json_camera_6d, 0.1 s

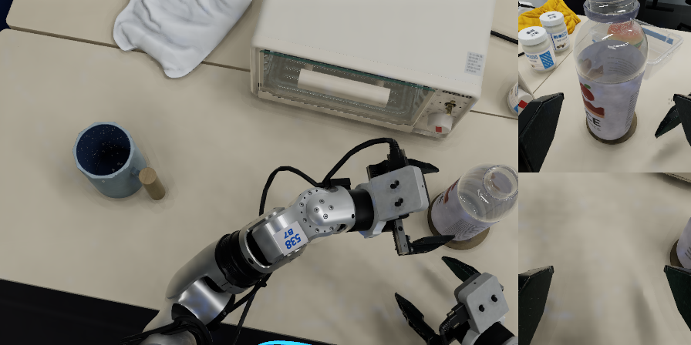R 221 145 857, -56 -55 61, 81 -52 27, 82. L 219 38 791, 94 -5 35, 15 95 -27, 81. Camera 920, 0 -28 -96
{"right": {"position": [0.221, 0.145, 0.857], "rotation": [-0.169, -0.650, -0.741, 0.809, -0.521, 0.273], "gripper": 0.082}, "left": {"position": [0.219, 0.038, 0.791], "rotation": [0.313, -0.311, -0.897, 0.154, 0.949, -0.275], "gripper": 0.081}}

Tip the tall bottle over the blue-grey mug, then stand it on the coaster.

{"right": {"position": [0.221, 0.145, 0.857], "rotation": [-0.169, -0.650, -0.741, 0.809, -0.521, 0.272], "gripper": 0.082}, "left": {"position": [0.216, 0.038, 0.792], "rotation": [0.315, -0.327, -0.891, 0.166, 0.943, -0.288], "gripper": 0.082}}
